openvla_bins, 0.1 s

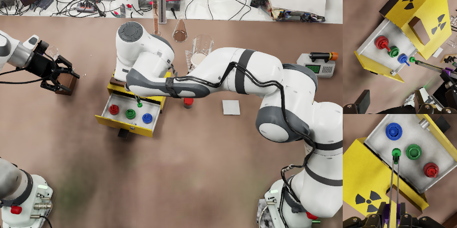R -162 -144 1095, -15 23 96, -86 44 -24, 22. L -382 -120 1065, 74 42 53, 62 -73 -28, 65. Camera 1184, 2 -44 -90

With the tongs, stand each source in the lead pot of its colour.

128 128 128 128 128 128 0 128 128 128 128 128 128 186
